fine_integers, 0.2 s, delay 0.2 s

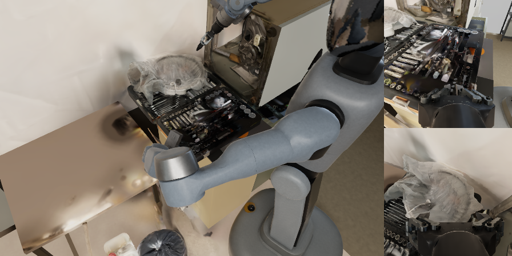R 656 -213 224, 54 9 -84, 14 -99 -1, 103. L 403 155 4, 3 -79 -61, -100 -3 -1, 13. Camera -38 734 941, 42 -52 -75, -78 -62 -1
65638,-21313,22402,-29515,-2067,-8781,10320,40341,15522,373,17067,-16581,8438,1346

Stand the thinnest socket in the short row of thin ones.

65638,-21313,22402,-29515,-2067,-8781,10320,40222,16198,2576,17036,-16585,8413,1484
